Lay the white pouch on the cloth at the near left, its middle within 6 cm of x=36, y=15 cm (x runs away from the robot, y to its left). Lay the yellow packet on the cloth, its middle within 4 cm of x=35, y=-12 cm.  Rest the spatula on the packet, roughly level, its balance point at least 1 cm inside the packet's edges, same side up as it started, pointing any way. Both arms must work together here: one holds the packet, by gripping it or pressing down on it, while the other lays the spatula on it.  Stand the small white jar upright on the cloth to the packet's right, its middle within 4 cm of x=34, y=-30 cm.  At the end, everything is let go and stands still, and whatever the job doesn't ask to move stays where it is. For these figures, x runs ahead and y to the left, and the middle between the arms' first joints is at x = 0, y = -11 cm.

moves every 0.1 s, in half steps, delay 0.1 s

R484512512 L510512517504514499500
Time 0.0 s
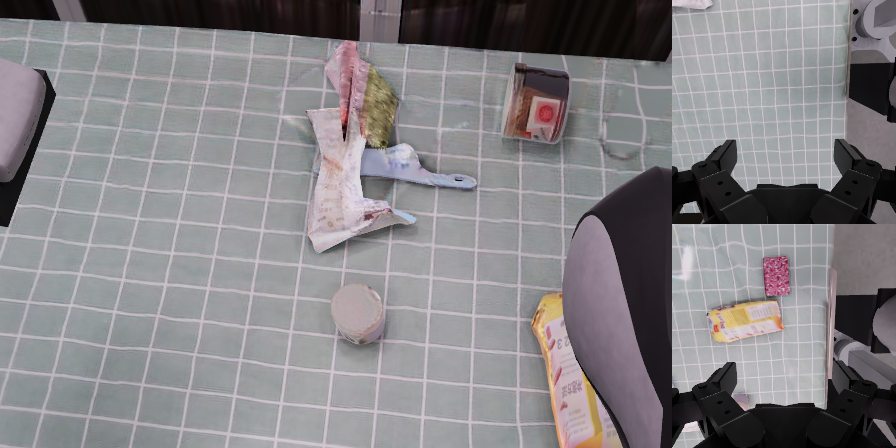C563 R561653300500600495487495401085e544564187 L438648323498600502482502402085e420565204

R465524523500502500500 L521522531508528497500
R439544541502506500500 L533536546512542496500
R415562554500508502500 L540550553511550494500
R402580562500510502500 L542558557511552494500
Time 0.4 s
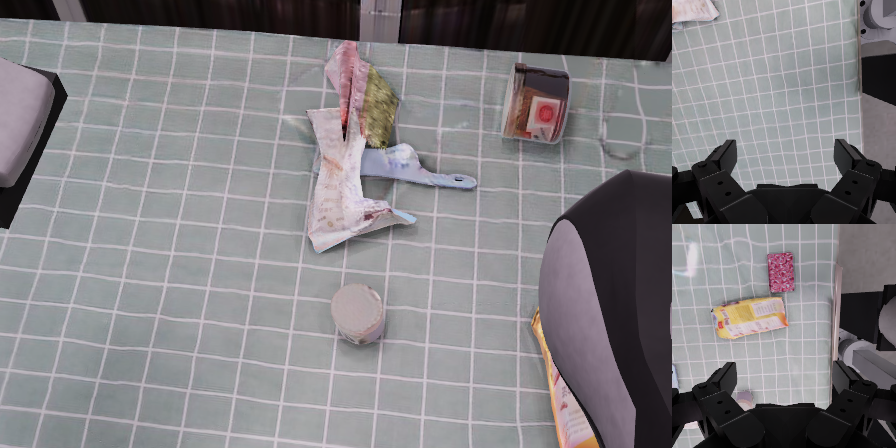C563 R557654303501600497486497401085e545564189 L441649327500600509470508405085e420564206

R398588565498510502500 L543560559509554495500
R400592567496510503500 L543560559510554497500
R404592566497510505500 L543558561510554497500
R404588566497510505500 L545556560512554496500
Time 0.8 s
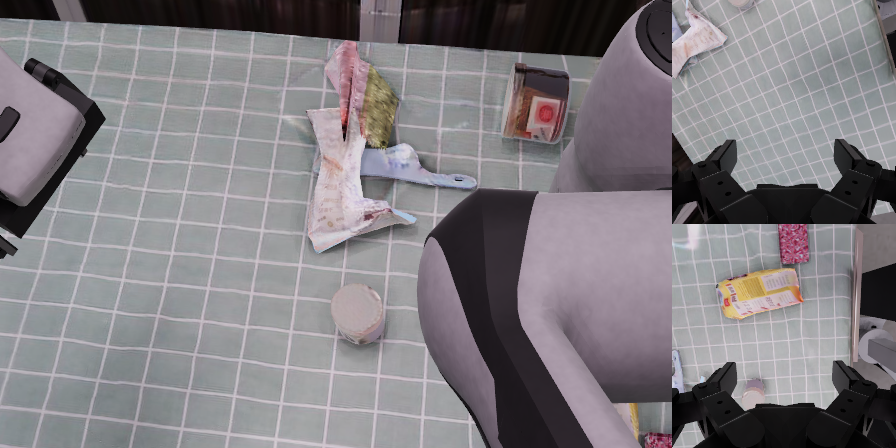C563 R543664311502600499483499401085e545560200 L446655336505599515446516417085e417561214

R405586568497510505500 L545556560511554494500
R403586568497512505500 L545556558511554494500
R403588568497512505500 L547556558511552492500
R403594568499512504500 L547554560511552494500
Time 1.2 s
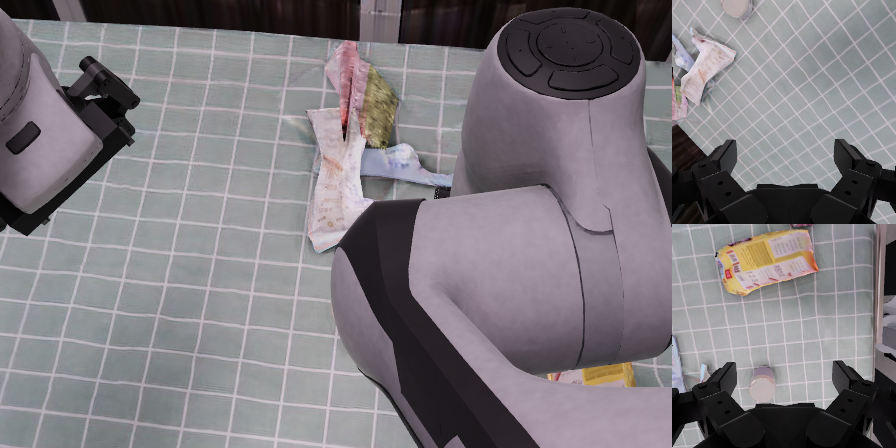C563 R531675320502600500480500402085e544557215 L452662344512597521426523437085e417559224

R407598568499512504500 L547554564511552494500
R414598563498510502500 L548552566511552494500
R422598559498510500500 L546552568512552496500
R435588554498508500500 L544550567512550496500
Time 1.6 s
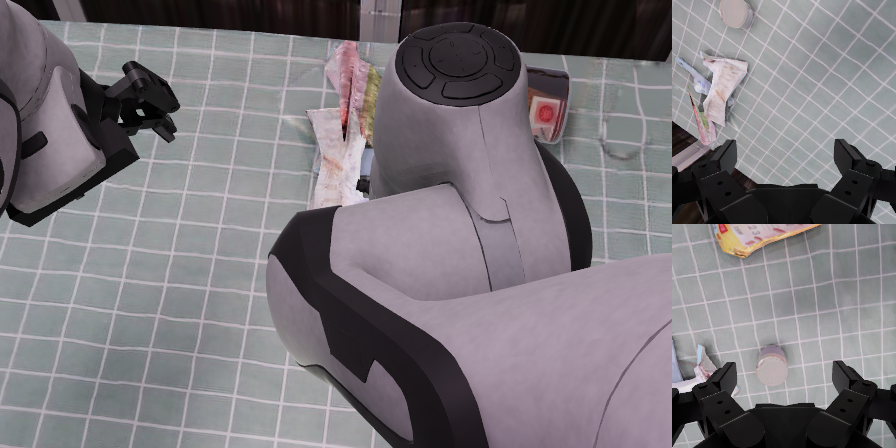C563 R518687327500600500475500403085e543558232 L458668351522595523413530460085e417557236

R444578546498508500500 L539550565512546498500
R459560536 L532540552508534499500
R470546528 L524532541506524501500
R481530521 L514522528504514501500
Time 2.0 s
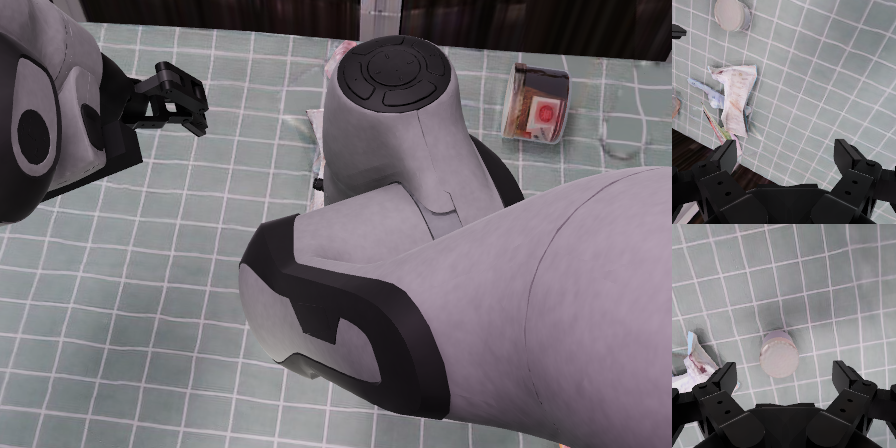C563 R511696333500600499472499404085e543561246 L463673358529593523407533482085e421557247

R488520514 L511514519502508500500
R491514511 L506510513
R493512509 L503508510
R493512507 L503508508
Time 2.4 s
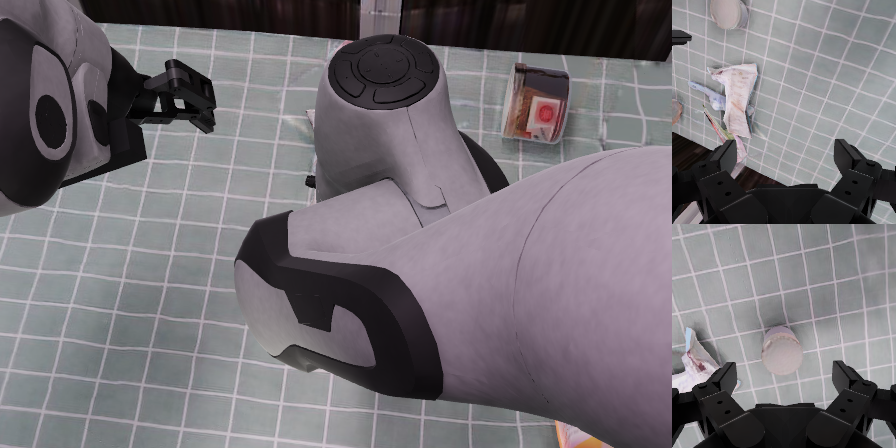C563 R509698334500600499471499404085e542562249 L464674361530593523407533486085e423557250

R493512507 L505510507
R493512505 L505510505
R495512505 L505508505
R496508503 L503506504
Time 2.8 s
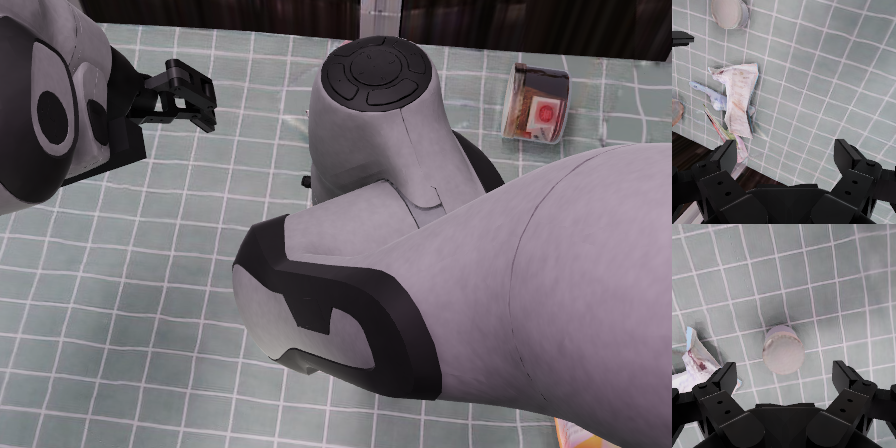C563 R509699334501600500471500404085e542562250 L465675361530593523407534487085e424557251

R498504502 L501502504
hold
R502496500
R502496500
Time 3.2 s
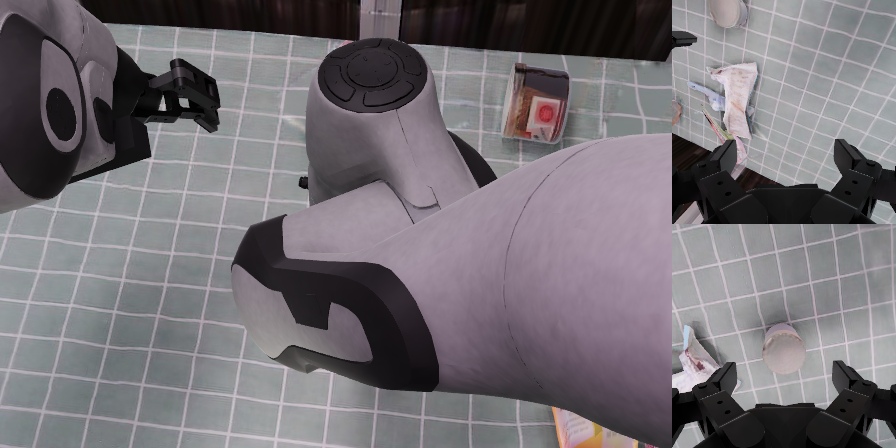C563 R508700335500600499471499404085e542563252 L465676362530593522407533487085e425558252

R504496497
R504496497
R504496497
R504496497
R504496497
R504496497
R504496497
R504496497
R504496497
R504496497
R504496497
R504496497 L499498496
R500520502 L499498496
R497546506 L499498496
R495564507
R493580509
R491586509
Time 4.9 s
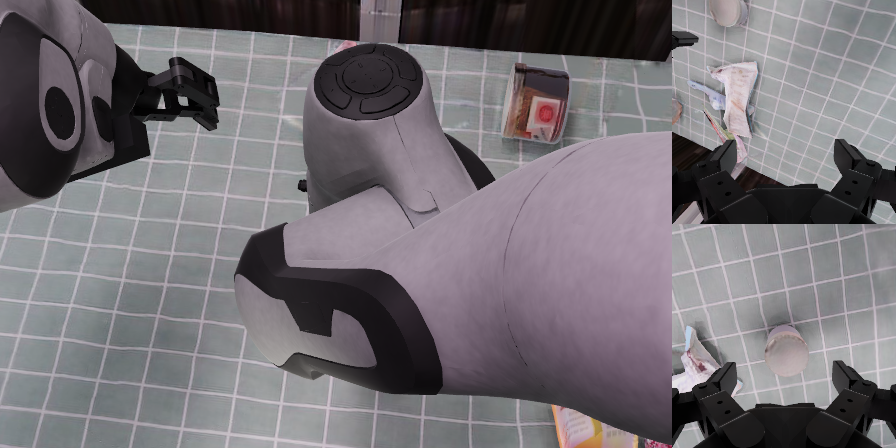C563 R509702335502600500471501404085e542564253 L465675362530593523407533487085e425558252

R491584507
R489566508
R489556510
R487546510
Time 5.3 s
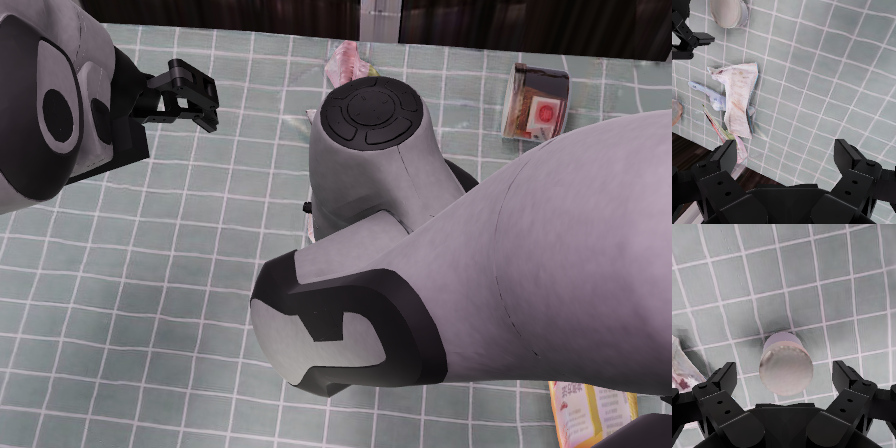C563 R509711335501600500471500404085e542567260 L465675361530593522407534487085e424558251

R490542512
R489540510
R491542507
R491538507
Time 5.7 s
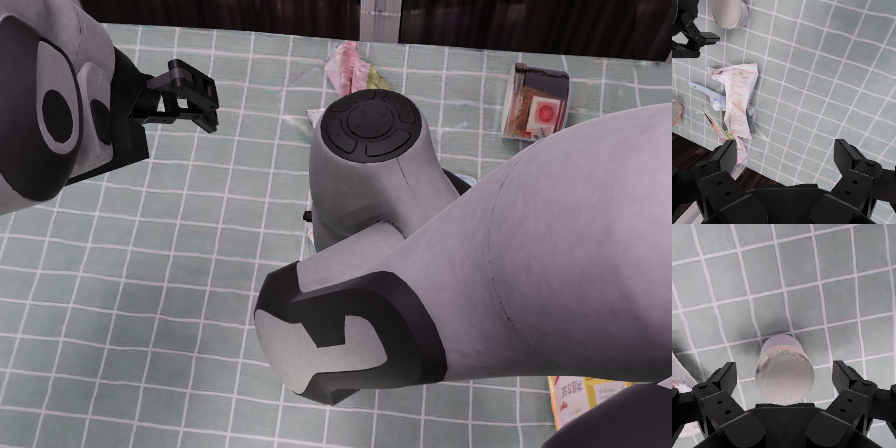C563 R509713335501600500471500404085e542568262 L465675361530593522407534487085e424558251

R493538505
R492538503
R492536503
R492532503
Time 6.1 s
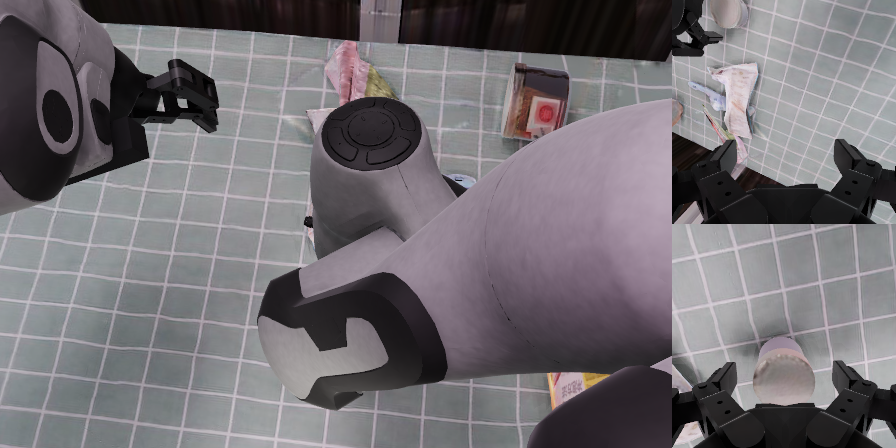C563 R509715334501600500471500404085e542569263 L465675361530593522407534487085e424558251

R492528503
R493526505
R493524505
R493522505
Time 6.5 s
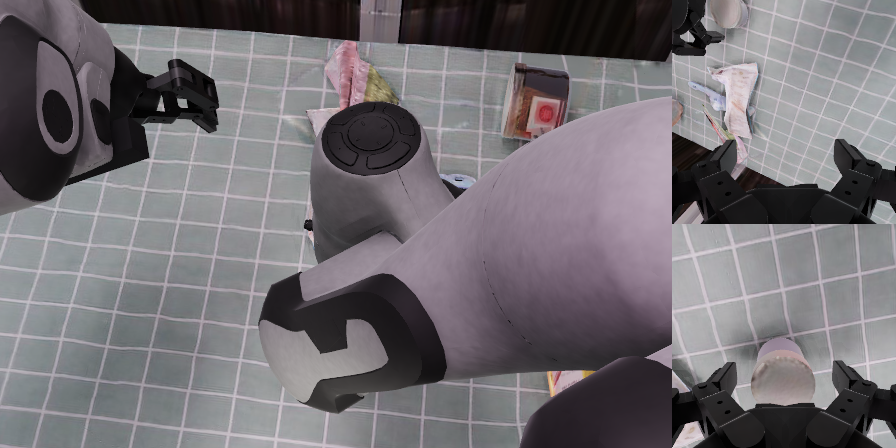C563 R509717334501600500471500404085e542569264 L465675361530593522407534487085e424558251

R495518505
R497510506500500502460
R499502508500500500460
R501496506502500500460
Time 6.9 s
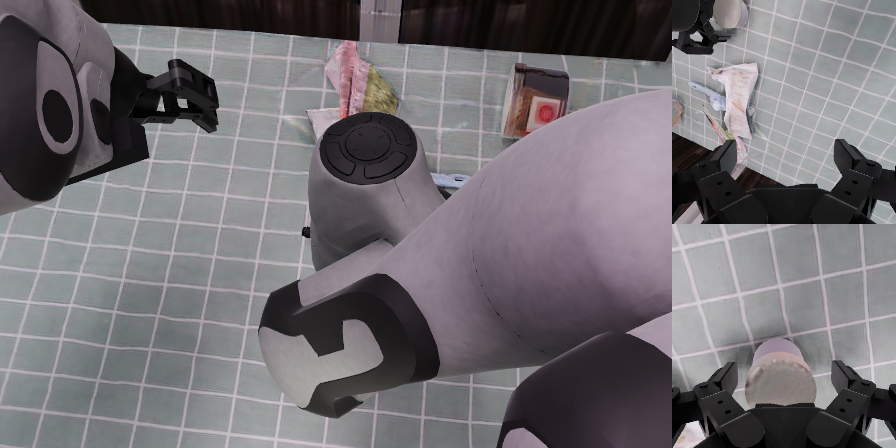C563 R508720334500600499471499404076e541571267 L465675361530593522407534487085e424558251

R501494504502500500460
R500494500500500500472
R499496496500500500478
R501496496500500500478
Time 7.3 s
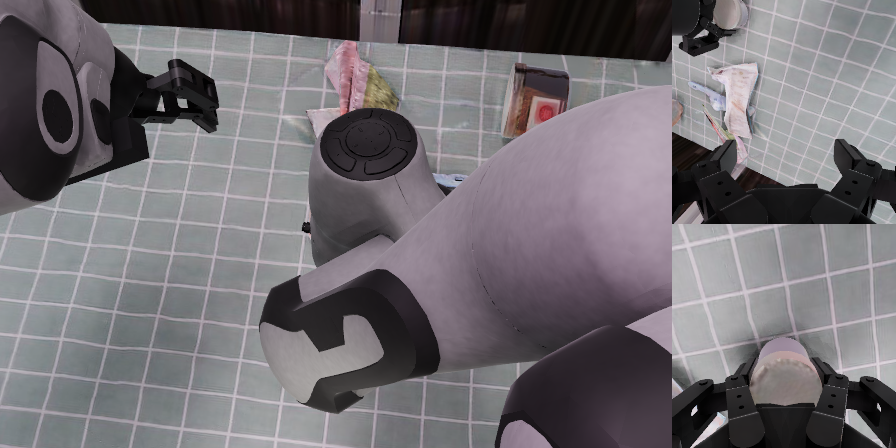C563 R508720335500600500471500404048e541571267 L465675361530593522407534487085e424558251

R501496496500500500478
R501496496
R501496496
R501496496
R501496496
R501496496
R501496496
R501496496
R501496496
R501496496
R501496496
R499496496
R499496496
R500496498
R500496498
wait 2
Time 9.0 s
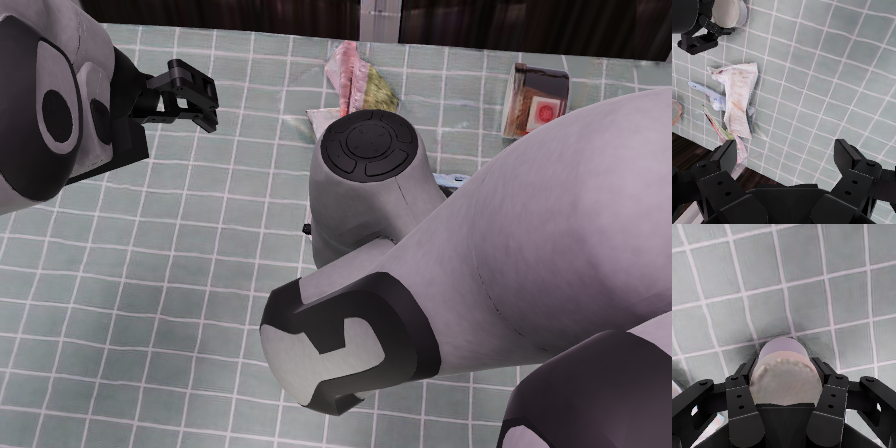C563 R508719335500600500471500404048e541571267 L465675361530593523407534487085e424558251

hold
hold
hold
R502476498 L510510499493486495460
R506452497 L522520495486474488460
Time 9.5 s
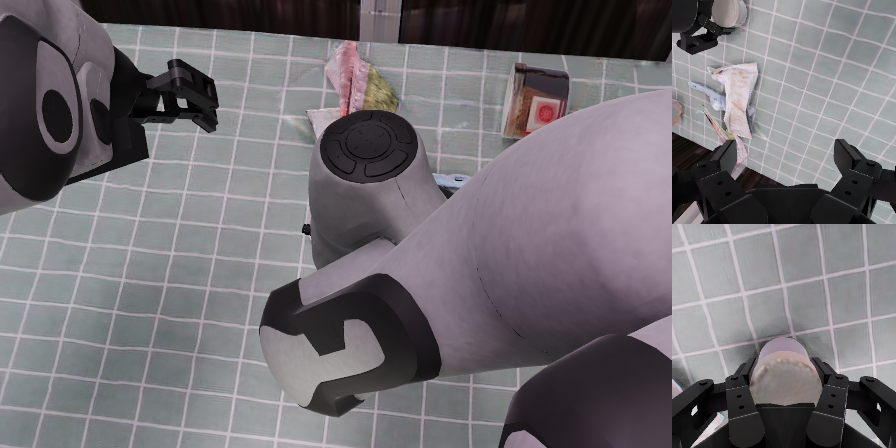C563 R508719335500600500471500404048e541570266 L465675361530593523407534487084e424558251

R526430480 L531530494479462481460
R545418463 L539538490476456475460
R576434439 L545542492472454476460
R598456420 L550540495472452474460
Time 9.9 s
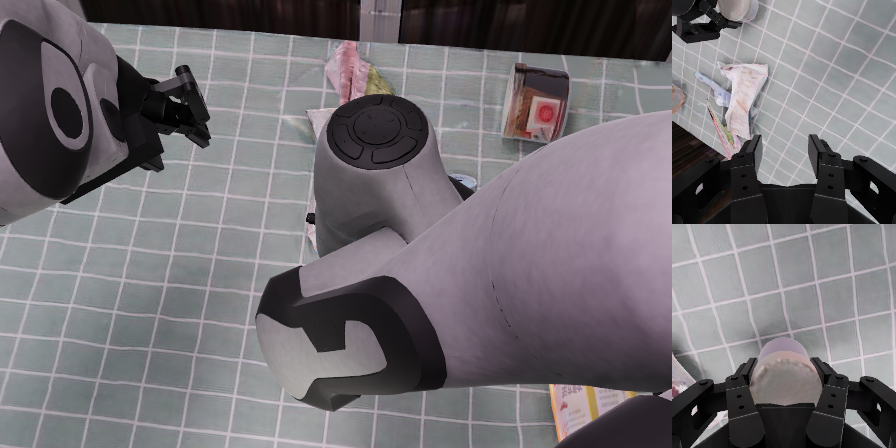C563 R510711333500600501469501405048e542566259 L467678360535591521413540470034e426558253

R608478406 L554538498472452474473
R609492402 L555534500472452474489
R606498406 L555534502472452474500
R603498413 L555532504472452474500
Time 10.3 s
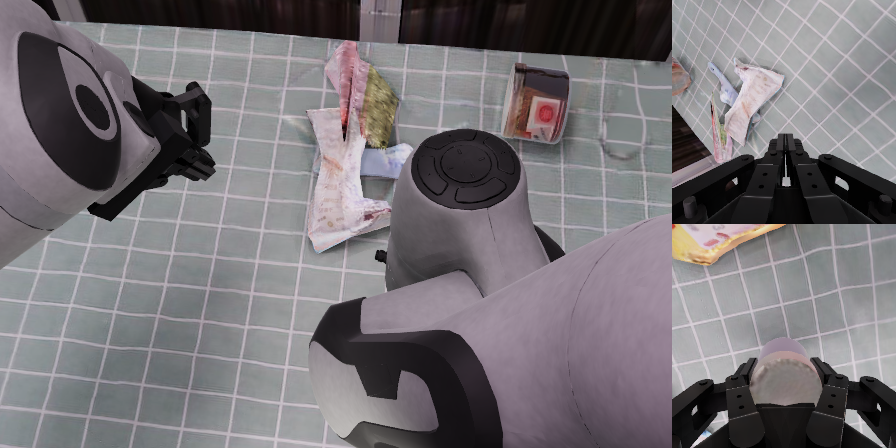C563 R525708320501600499469499405048e545561246 L472684359542589519428545447001e430559257

R596500424 L553530505472452474500
R590502433 L553530507472452474499
R567518458 L553530507472452474499
R546532479 L554530509472452474499
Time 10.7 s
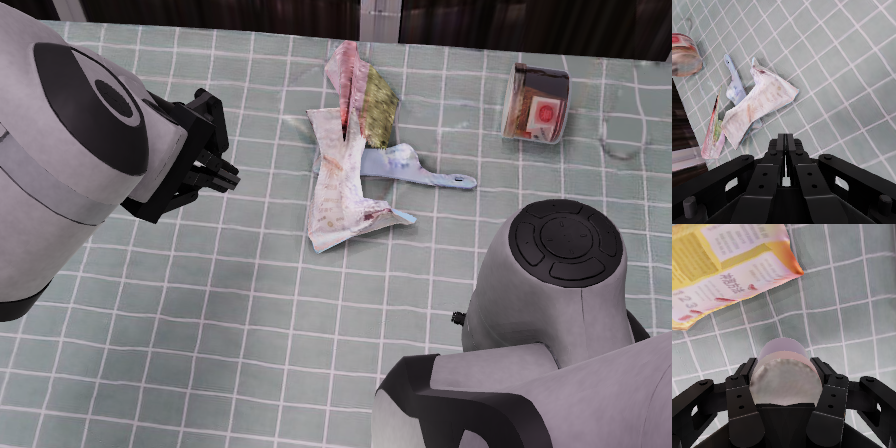C563 R539709308501600498469499405048e546558237 L478688358548586518448545427001e434560261

R524540499 L554528509472454474499
R511544509 L554528511472454472499
R506544511500494502490 L554526513472452472499
R503544510 L553526515472452472499
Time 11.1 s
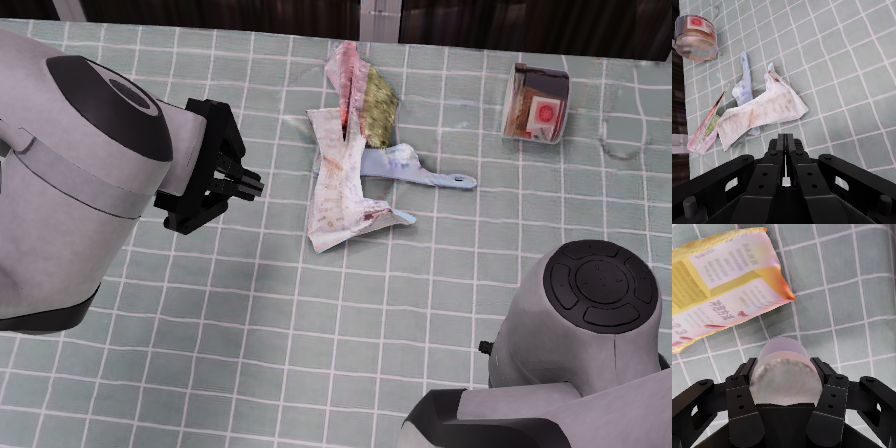C563 R543712305501600501469501405048e547558238 L483692358555582519472540413001e438562265

R505542505 L553526517474452473499
R505540503 L553524517474452473499
R505532505 L551524519474452473499
R503526508 L551522519474454471499
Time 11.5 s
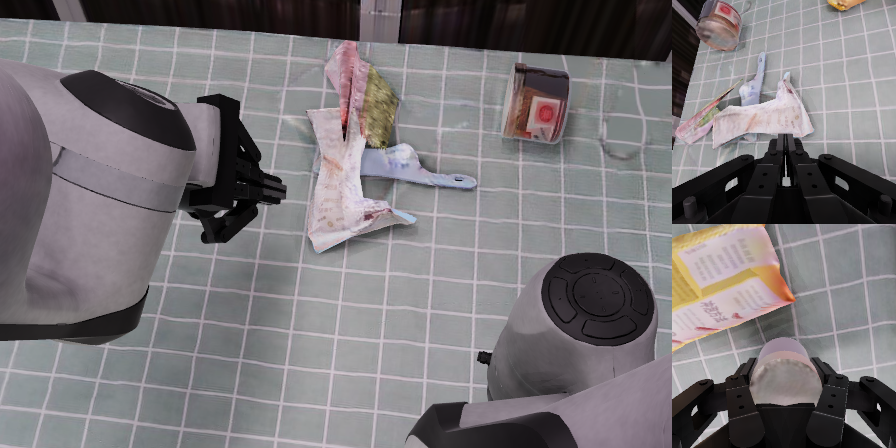C563 R543715304501600501470501404048e548559242 L489696359559577523497531405001e442564268

R503520510 L549522521474454471499
R504518512 L549522521474452471499
R504518512 L548520524474452471499
R504518512 L550520525474452471499
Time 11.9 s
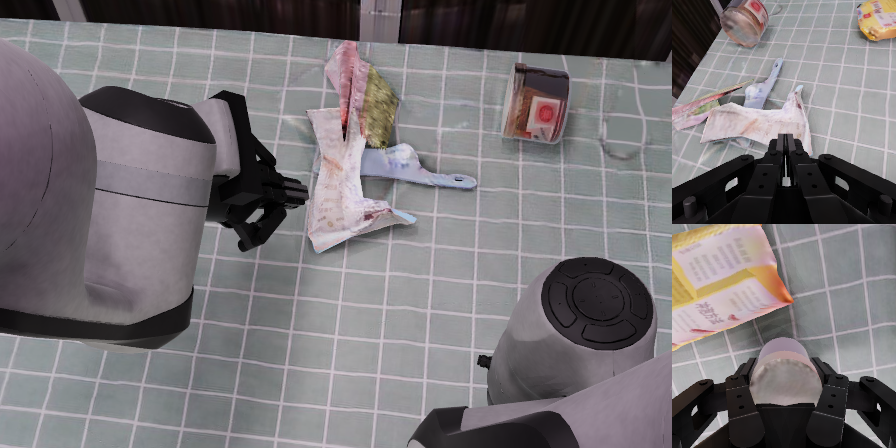C563 R543716304501600500470501404048e548560243 L494699360563573528522518404001e446566271

R504516512 L546518526476458473499
R501514510 L542516526478462475499
R499508510498500500537 L532510524485474482499
R499504510498500500537 L523504521492482487499
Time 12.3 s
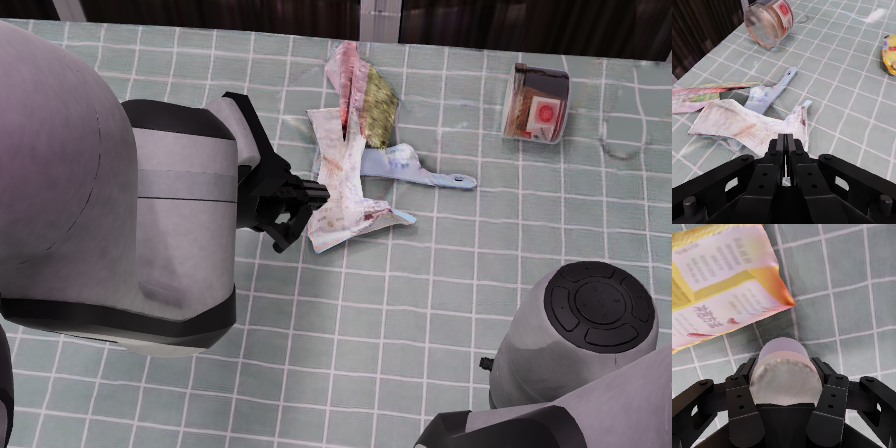C563 R544718304500600500471500404048e549560246 L499702361564569532541504409001e449568274

R499498508500500500537 L517498518495490491499
R499496504500500500527 L514496514497492492499
R500496498500500500515 L514494512497494492499
R499496494 L514494512499494492499
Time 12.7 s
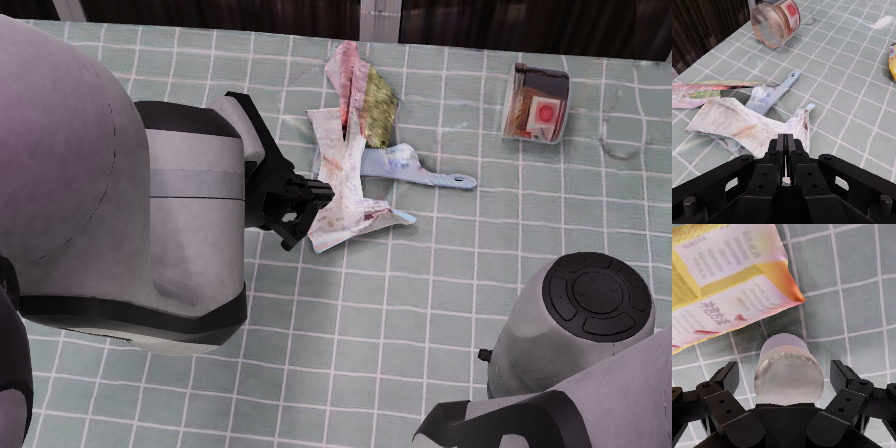C563 R544719306500600500470500404083e549561248 L500703362565569533544502410001e450569275

R499498494 L512496510499494494499
R501498494 L507500509
R501498494 L503502504
R501498494
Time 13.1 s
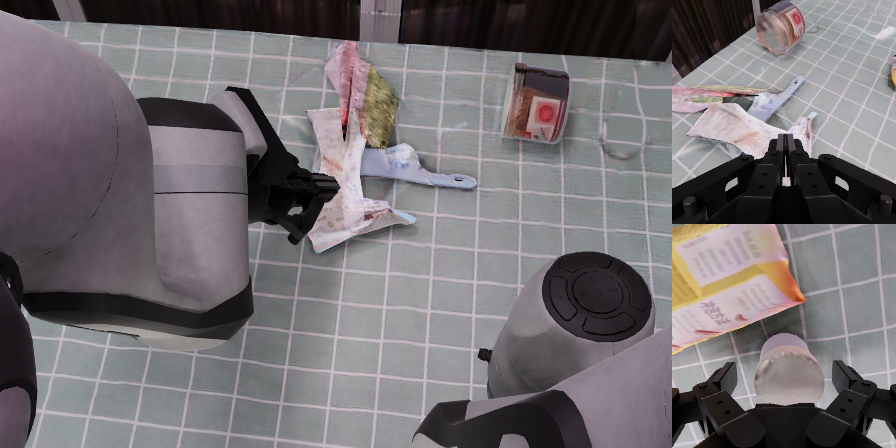C563 R544719306500600500470500404085e549561248 L501702364566567535547500412001e450569275

R501498494
R501498494
R501498494
R499496494
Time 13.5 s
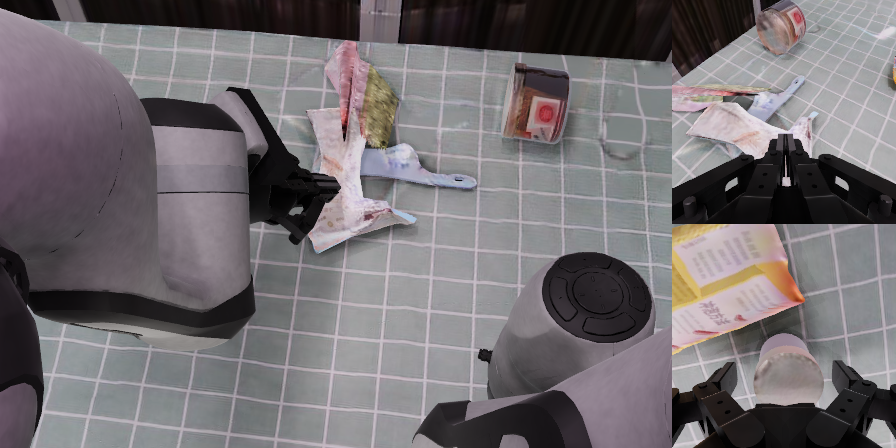C563 R544719306500600500470500404085e549561248 L501702364566567535547500412001e451570276

R499496496
R500496498
R500494500
R500494500
R500494500
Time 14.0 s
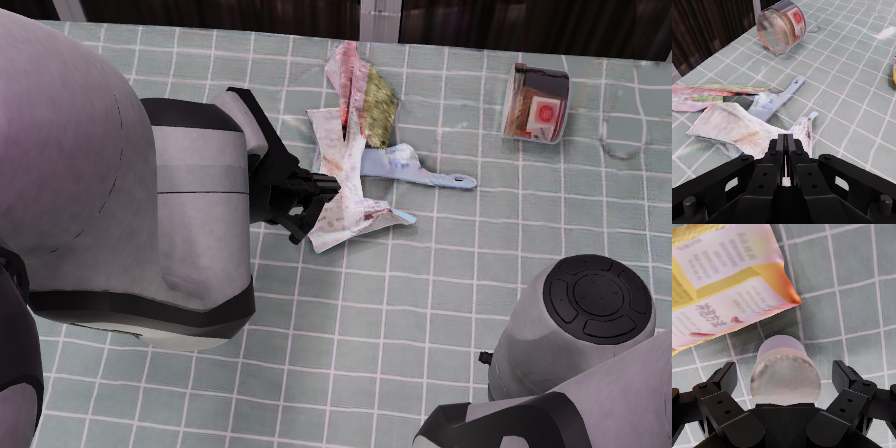C563 R544719305500600500470500405085e549561248 L501702364566567535547500412001e451570276

R500494500
R500494500
R502496500
hold
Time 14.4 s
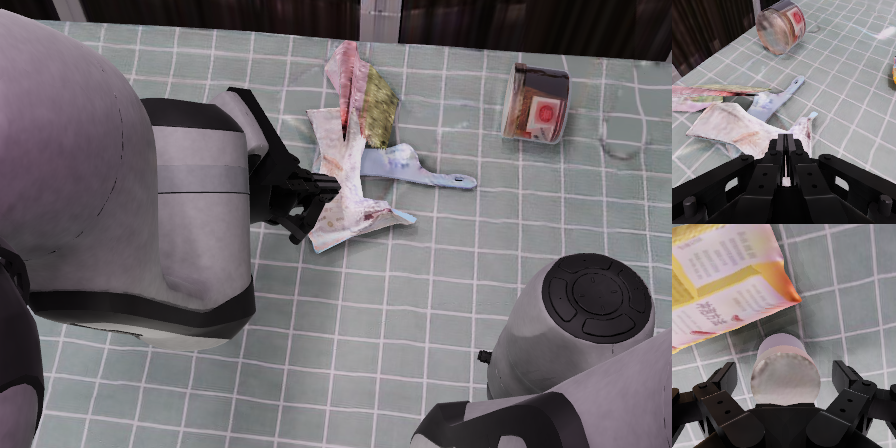C563 R543719305500600500470500405085e549561247 L501702364566567535547500412001e451570276

hold
hold
hold
hold
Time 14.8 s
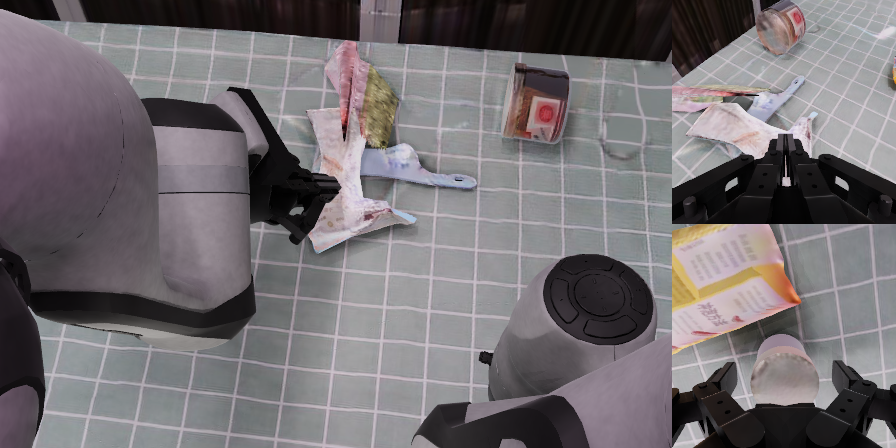C563 R544718305500600500471500404085e549561246 L501702364566567535547500412001e451570276

hold
R500478502 L511506505
R498454502 L520514511
R504424501 L531520516
R511402505 L537528521
R523410505508502511460 L535538521
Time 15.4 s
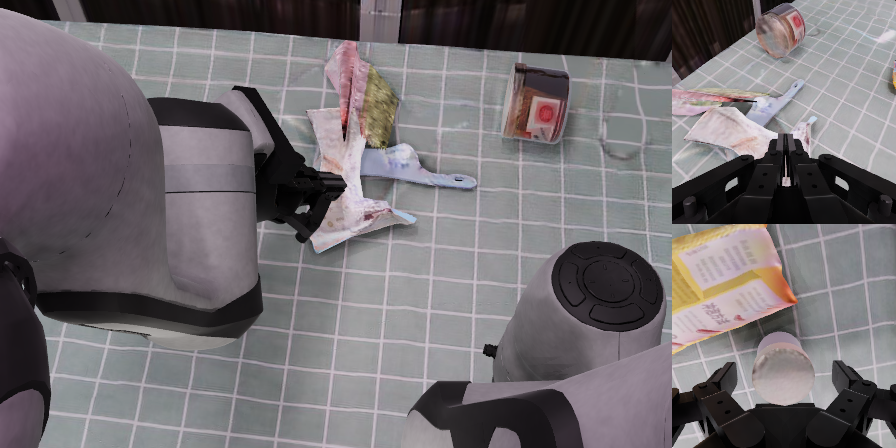C563 R544714305499600498470498405085e548559240 L503702364566566535547499412001e452570276

R533428503514506524460 L531542520
R544454498517508536460 L521544517
R554476494518508540460 L514540514
R558488496516508542460 L510538513
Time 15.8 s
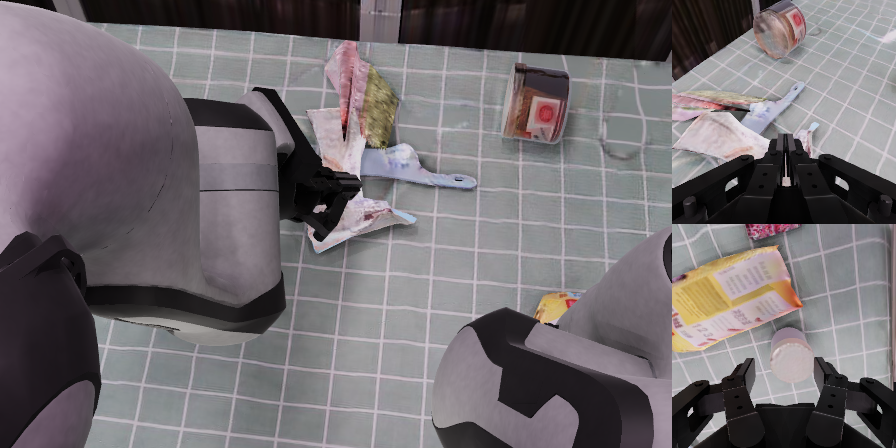C563 R549702306486599505468501405048e548557225 L507706366566567535548499412001e455573278

R557490500516510542460 L510534511
R555490504516510542472 L509532509
R556484512516510542487 L509532507
R557482518516510542500 L507526507
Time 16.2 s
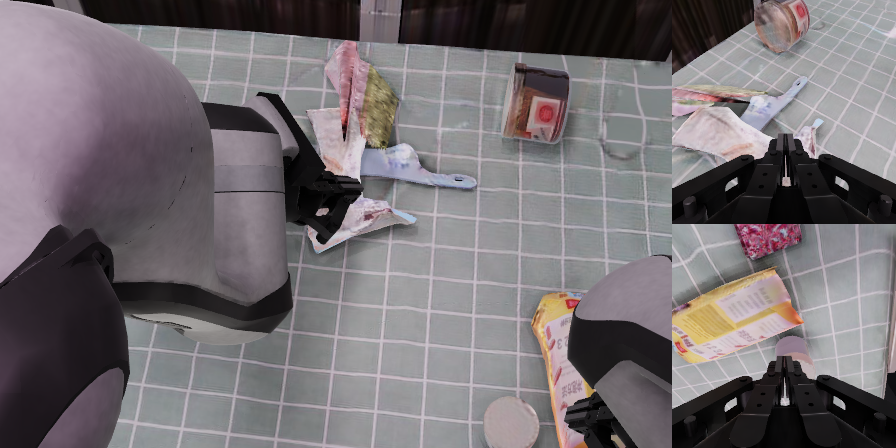C563 R558701303464592515463501407002e554557222 L507709367565567535548499412001e457575280

R561484520516510540500 L507522505
R559492516510508531500 L507516507
R556504512505508522499 L507514507
R544518508497504510499 L507512505
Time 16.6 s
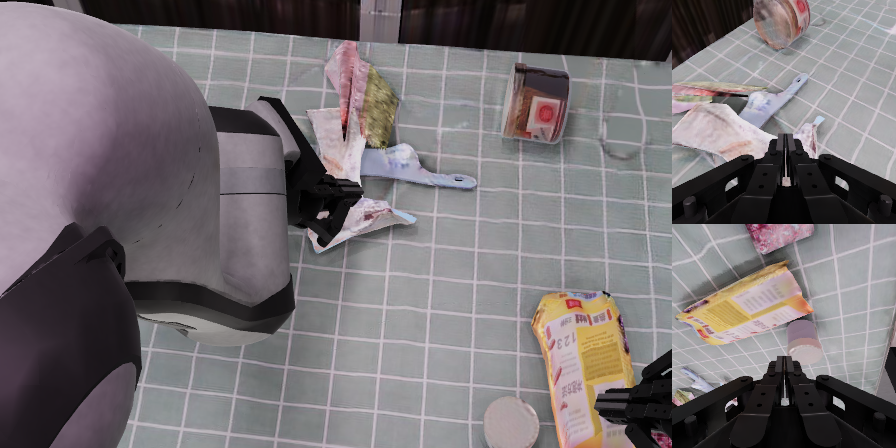C563 R563696305446580527459503409002e558557221 L507710367565567535548499412001e457576281

R531526508494502503499 L507512505
R525528505492500499499 L505512505
R523528505492500499499 L503510504
R523526505492500499499 L501508504
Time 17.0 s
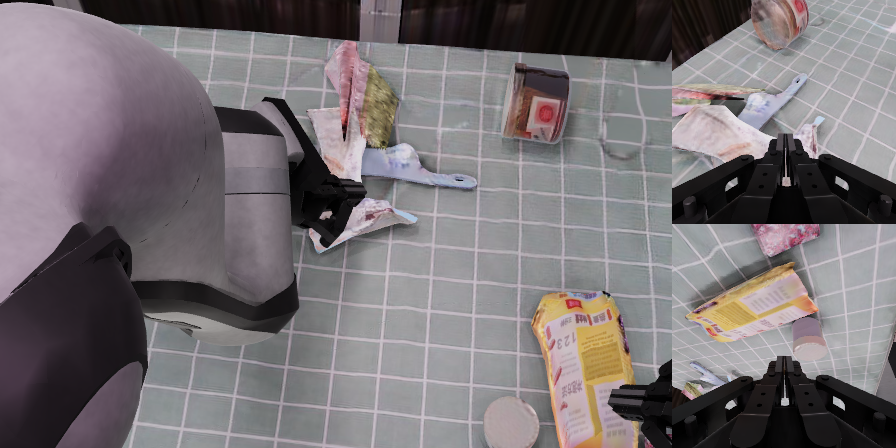C563 R565695305444577529458503409002e559557223 L508711367565567535547500412001e458576281

R523526505492500497499 L498506502
R520526501492500497499 L496504503
R514526498492500499499 L496504501
R505522493492500499499 L496504501
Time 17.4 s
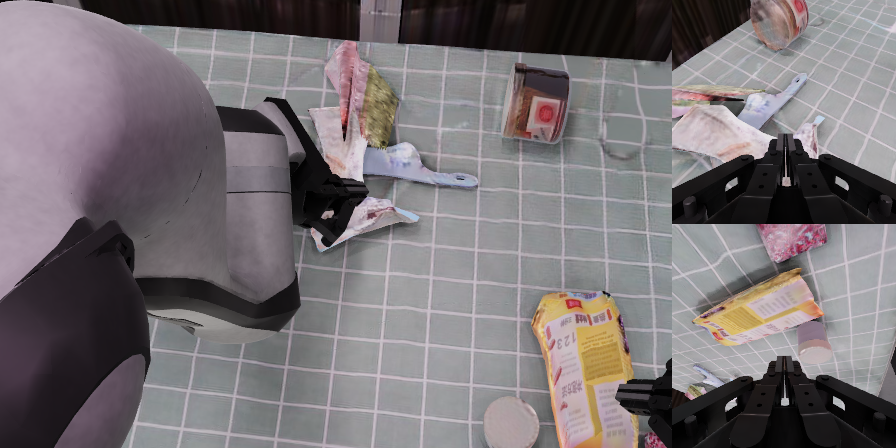C563 R567696307444578528457503410002e559557225 L509711367566567535547500412001e458577282

R501514494 L496504501
R497506496 L496504501
R496498499 L496504501
R496494499 L496504501
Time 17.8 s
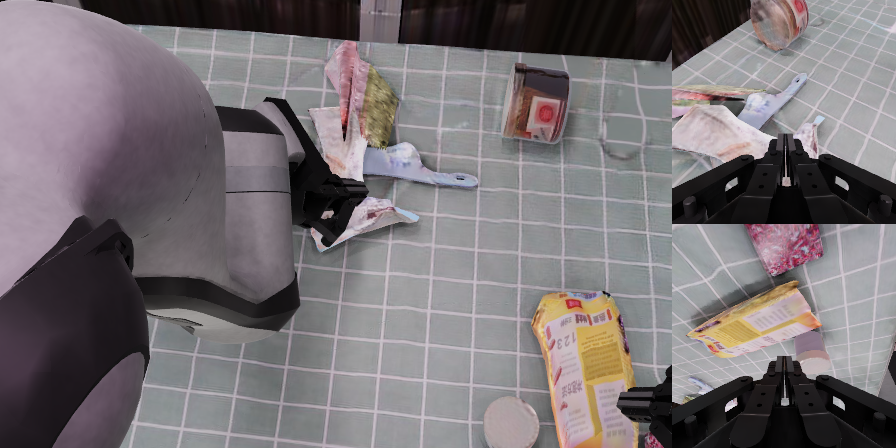C563 R568699306444579525458499409002e559558230 L509711367566567535547500412001e458577282

R498492500 L496504501
R498492500 L496504501
R498492500 L496504501
R498492500 L496504501
R498492500 L496504501
R498492500 L496504501
R498492498 L496504501
R498494498 L496504501
R497496496 L496504501
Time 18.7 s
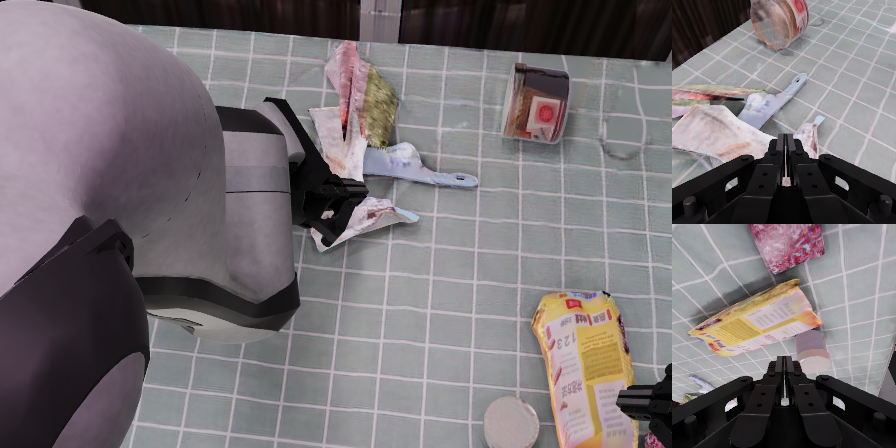C563 R568699306444579526458500409002e559558229 L509711367566567535547500412001e458577282

R497500494 L496504501
R497502492 L496504501
R499502492 L496504501
R501502496 L496504501
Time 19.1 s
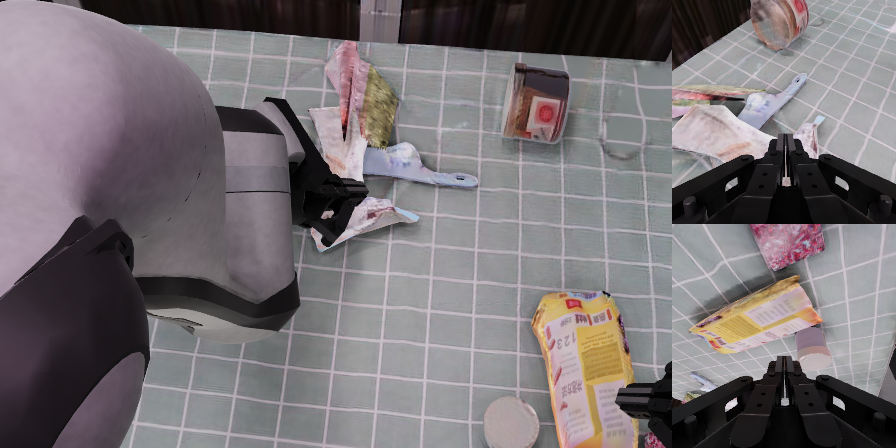C563 R568698306444579526457500409002e559558228 L509711367566567535547500412001e458577282

R504502497 L496504499
R504502499 L496504499
L496504499
L496504499
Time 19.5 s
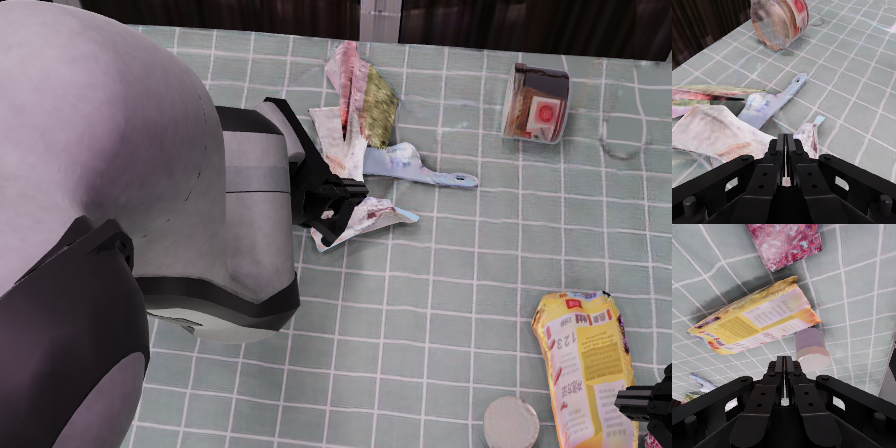C563 R568698306444579526457500410002e559558228 L509711367566567535547500412001e458577282

L496504499
L496504499
R499522504 L487504492
R497542508 L476504485
R495558511 L466504476
R495572511 L457504470
R499580508 L448502461
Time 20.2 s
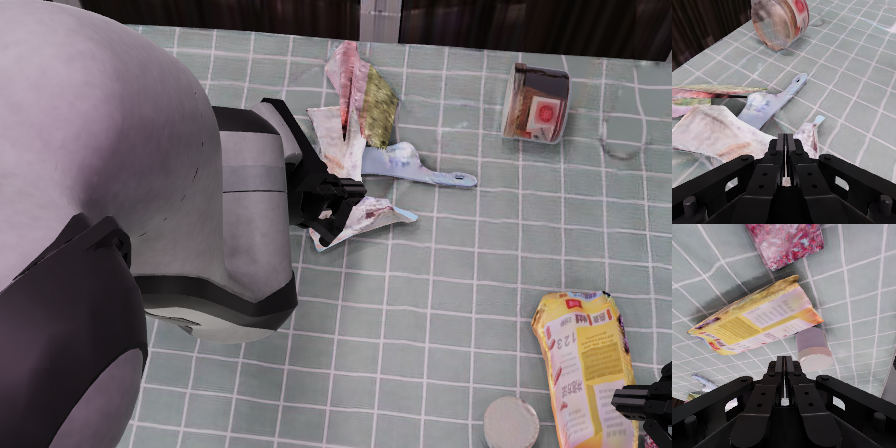C563 R567700306444578528456500410002e559558230 L508712367566566535547500412001e457577282

R503580510498494498499 L445500453
R508570513498494498499 L438496446497500505499
R508560515 L433494437495500507499
R504550516 L430492431495502507499
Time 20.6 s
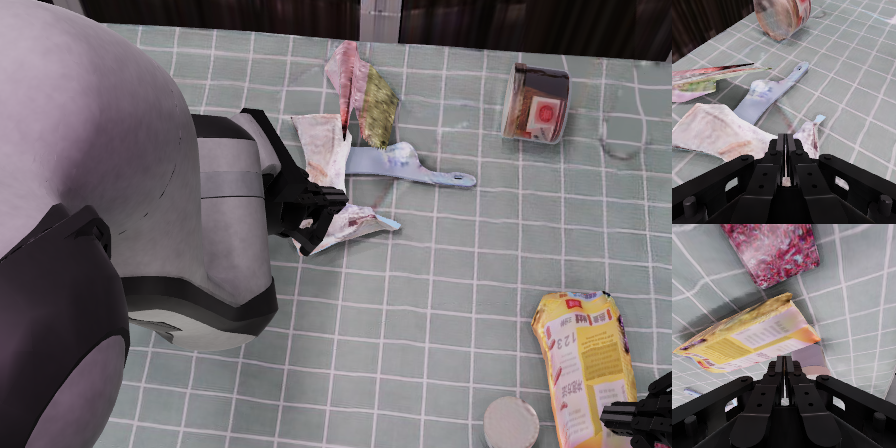C563 R567707305444579527456499410002e559559239 L502713365566567535547500412001e456576282

R500542514 L429492427493502509499
R497538510 L429492427493502509499
R497536510 L434490431493504509499
R499534510 L445490437493504507499
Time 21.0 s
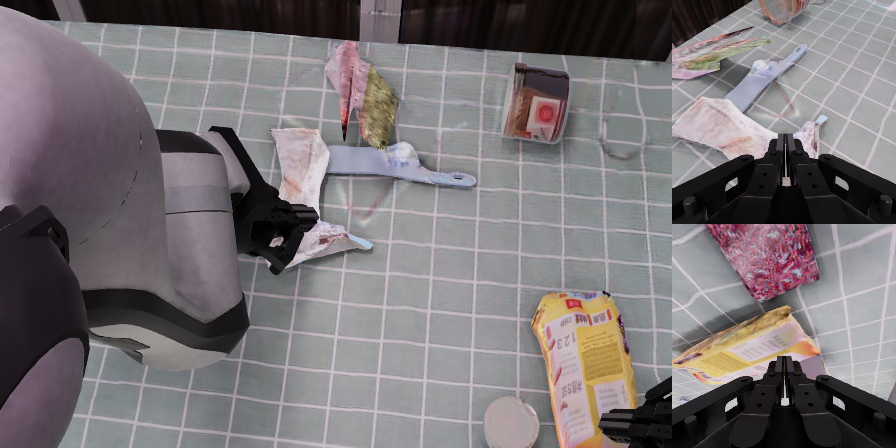C563 R567710304445579526456499410002e560560244 L494713360563569536548501413001e452573280

R499532510 L451490442495504507499
R499532510 L458488447495506507499
R498530512 L463488451495506507499
R498530512 L465488452495506507499
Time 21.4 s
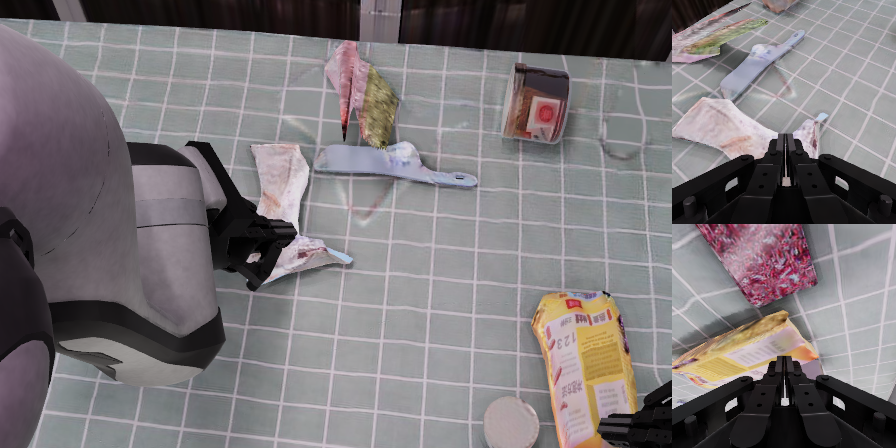C563 R567712303445579526456499410002e560561245 L489714356562570535548500413001e450571279

R498530512 L468488456495504505499
R498528512 L470488456495504505499
R500526512 L468488456495504505499
R500524514 L470488458497504505499
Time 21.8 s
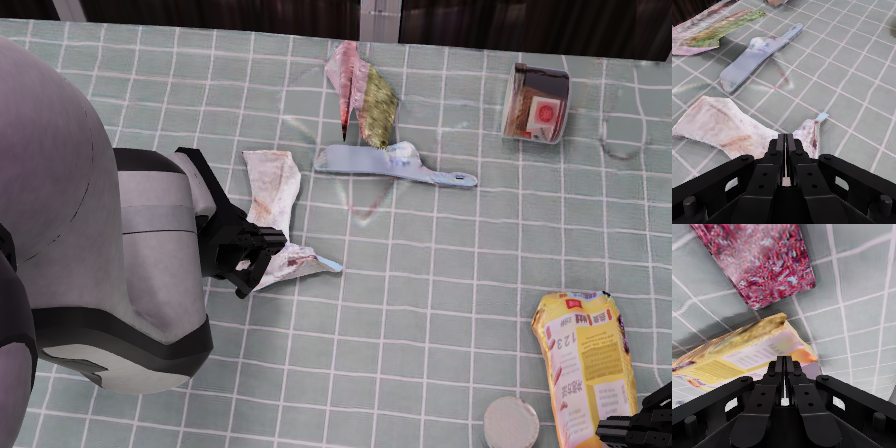C563 R567712303445579526456499410002e560561246 L487714354561571534548500412001e449570278

R500524514 L474488461497504505499
R500524514 L479488465497504505499
R499524510 L483488468497504505499
R501522504 L484488470497504505499
